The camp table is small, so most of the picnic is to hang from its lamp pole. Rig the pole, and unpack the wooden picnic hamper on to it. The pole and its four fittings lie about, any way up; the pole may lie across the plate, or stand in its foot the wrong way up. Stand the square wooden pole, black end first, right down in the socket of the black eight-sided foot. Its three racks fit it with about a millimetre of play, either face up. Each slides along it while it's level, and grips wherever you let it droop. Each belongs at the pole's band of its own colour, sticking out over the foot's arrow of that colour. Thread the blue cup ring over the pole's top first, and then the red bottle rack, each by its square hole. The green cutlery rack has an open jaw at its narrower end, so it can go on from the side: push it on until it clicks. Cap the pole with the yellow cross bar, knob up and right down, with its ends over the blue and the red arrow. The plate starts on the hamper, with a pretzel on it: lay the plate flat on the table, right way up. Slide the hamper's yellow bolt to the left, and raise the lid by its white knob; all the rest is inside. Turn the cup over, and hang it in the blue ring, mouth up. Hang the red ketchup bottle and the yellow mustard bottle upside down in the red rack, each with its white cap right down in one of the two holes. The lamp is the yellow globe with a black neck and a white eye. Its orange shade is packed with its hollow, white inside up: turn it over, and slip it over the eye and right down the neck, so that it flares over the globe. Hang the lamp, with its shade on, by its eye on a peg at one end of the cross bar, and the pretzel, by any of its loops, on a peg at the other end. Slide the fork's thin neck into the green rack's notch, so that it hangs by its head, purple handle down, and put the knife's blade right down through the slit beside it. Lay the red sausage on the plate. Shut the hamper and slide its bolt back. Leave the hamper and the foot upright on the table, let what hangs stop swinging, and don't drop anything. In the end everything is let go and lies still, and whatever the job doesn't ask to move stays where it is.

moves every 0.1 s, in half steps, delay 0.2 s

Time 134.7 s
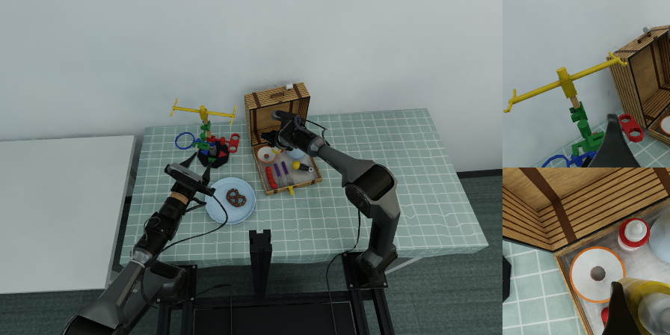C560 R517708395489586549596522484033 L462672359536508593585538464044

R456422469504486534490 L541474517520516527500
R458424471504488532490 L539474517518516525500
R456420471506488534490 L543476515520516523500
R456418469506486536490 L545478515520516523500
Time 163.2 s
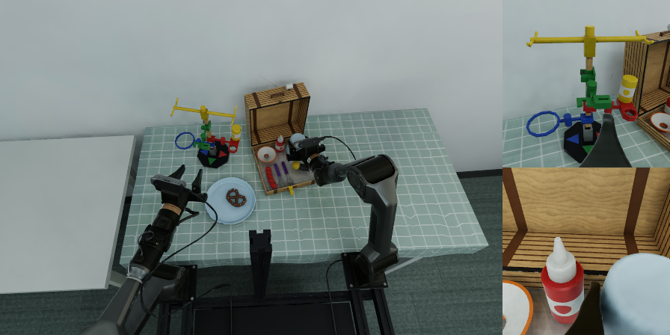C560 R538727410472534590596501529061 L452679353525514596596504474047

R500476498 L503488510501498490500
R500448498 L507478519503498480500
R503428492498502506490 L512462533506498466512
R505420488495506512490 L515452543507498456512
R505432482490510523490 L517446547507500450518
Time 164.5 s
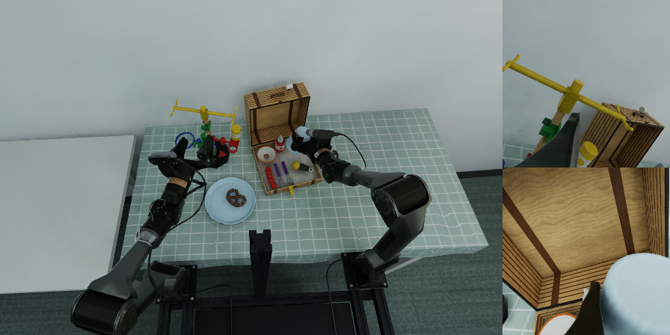C560 R538705401471535589591539514061 L457663371526490596581448473092

R468446466484506553490 L514472535505508458500
R460444465487502551490 L508484523504506474500
R454442467487500551490 L505492512501502486500
R446438468488496551490 L504498506
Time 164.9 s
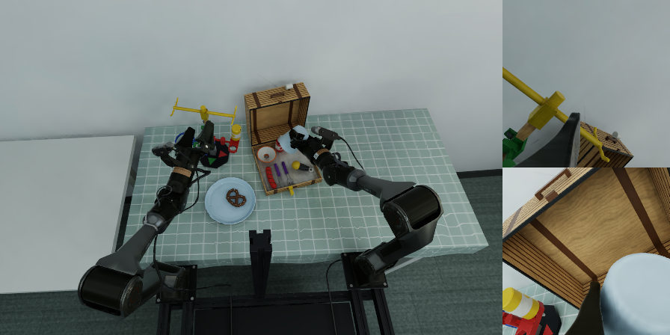C560 R533697396465532588577564507061 L459658377526481595565431468092

R440432470490494551490 L502500504
R436426474494492552490 L502502504
R434422473496492552490 L502502504
R433422477498492552490
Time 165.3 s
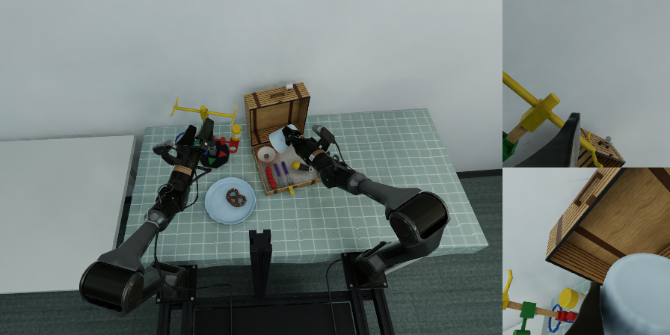C560 R524689391456527586556583503061 L460658378526480595564430468092

R435418482502492554490
R437420486502492554490
R437426490498492554490
R430436493494492552490
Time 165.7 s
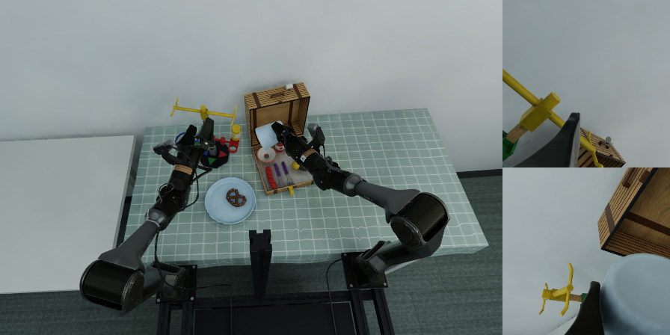C560 R513678388447513584531595505061 L460658378525480595564430468092

R428442495492492552490
R426448499488490551490
R428450501487490551490
R426456503487488551490
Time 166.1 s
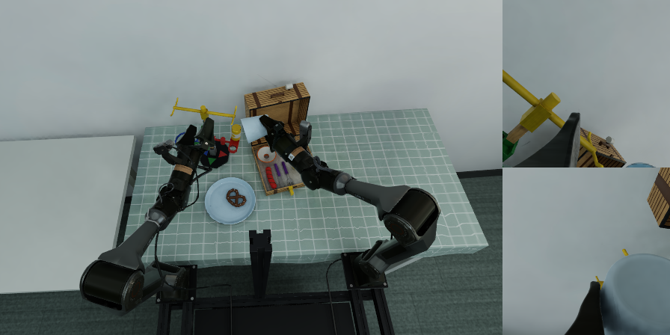C560 R501669387441501581505600502061 L460658378525480595564430468092

R424460503485488551490
R423466509485490551490
R429472513485492547490
R451480511488494535490
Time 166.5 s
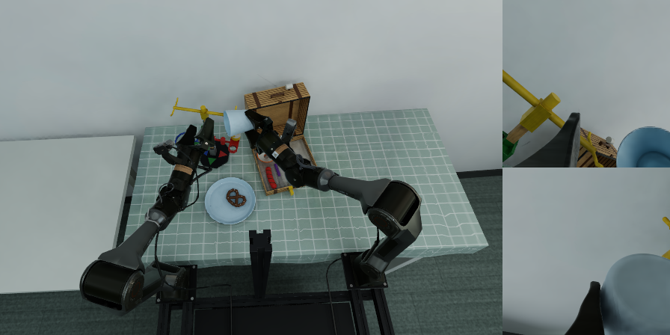C560 R488664387437491577479598494061 L460658378525480595564430468092

R461486513490496531490
R465488516490498529490
R467488518492498530490
R471490514492498526490
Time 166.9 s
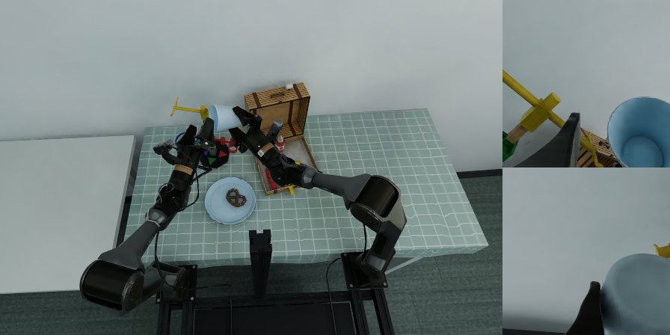C560 R480663390438485577463592488061 L460658378525480595564430468092

R481490509495498518490
R485490507497498516490
R487490507497500516490
R487490509497500518490
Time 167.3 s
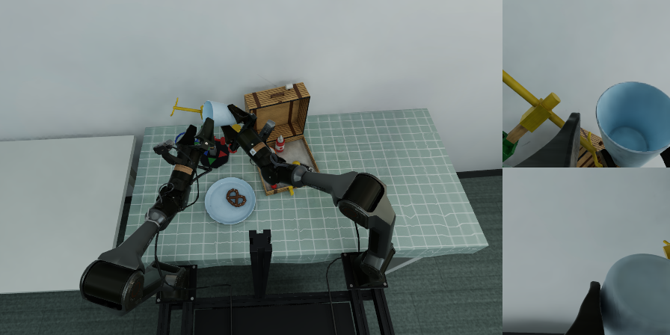C560 R476664392439482577454588484061 L460658378525480595564430468092

R485492509495500516490
R485490509495500516490
R487490509497500514490
R494490506497500512490
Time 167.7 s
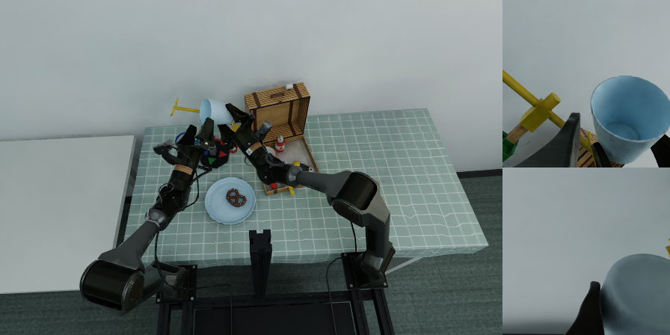C560 R473664393440479577449584483061 L460658378525480595564430468092

R498490502499500508490
R498488500500498506490
R498488500
R498488500
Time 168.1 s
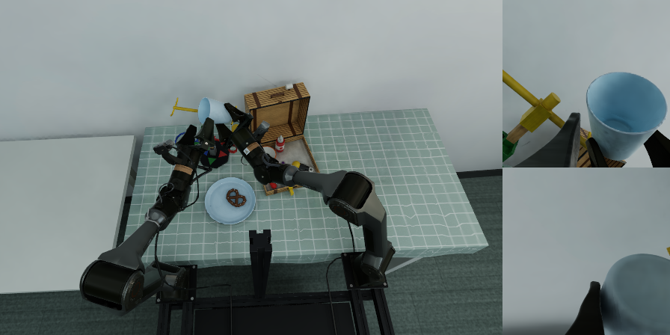C560 R473665394441478578446582483061 L460658378525480595564430468092

R498488500
R498490500
R498494498
R498496498
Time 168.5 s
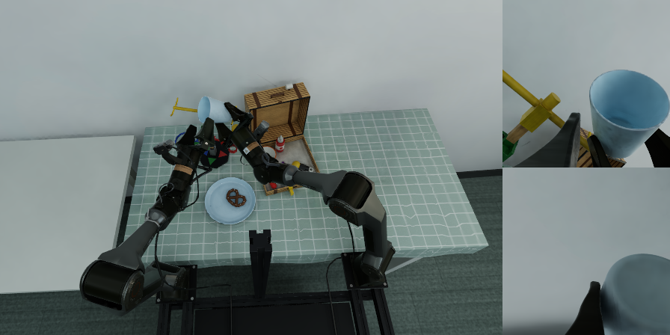C560 R473664394441477578445581482061 L460658378525480595564430468092

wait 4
L505496518502498498500
L510492533504494498500
L508490531504494498500
L504488528504494498500
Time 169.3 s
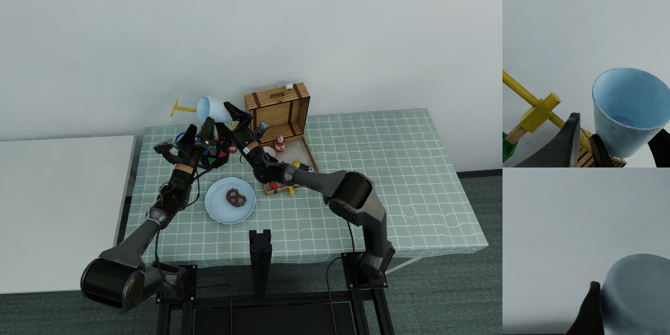C560 R472663394441477577445581482061 L461658380525480595564430469092

L502488526
L504488526
L505490518
L503492514
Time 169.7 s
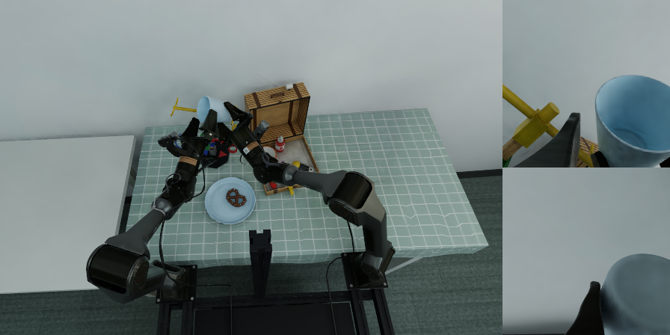C560 R472663394441477577445581482061 L462657385522479595564430470092

L503494514
L503494516
L501494516
L501494516502498500500
